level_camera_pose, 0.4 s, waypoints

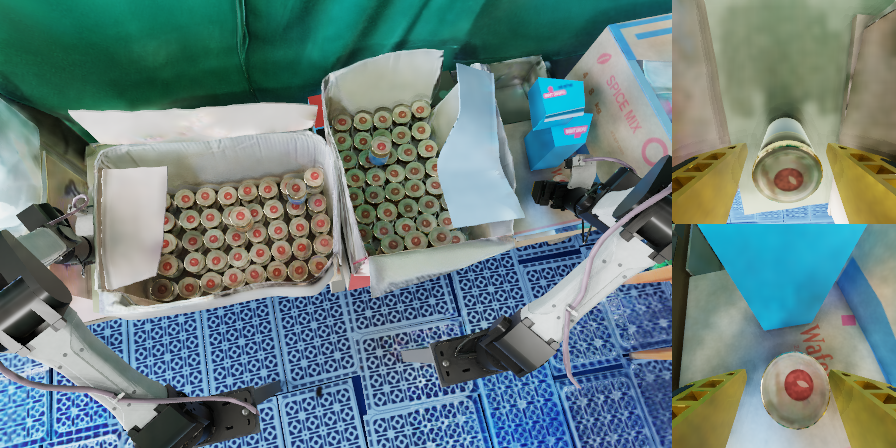R 557 923 411, 0 74 68, 100 2 -2, 78. L -540 927 253, -4 96 29, 99 -1 16, 78. Camera 992, 0 95 32, 100 0 0
R639731353500574568600502498078 L365732313496596529599499516078

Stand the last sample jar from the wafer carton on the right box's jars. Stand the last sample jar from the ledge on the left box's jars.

R640733354500573568600501499079 L365734313497596529599499515079
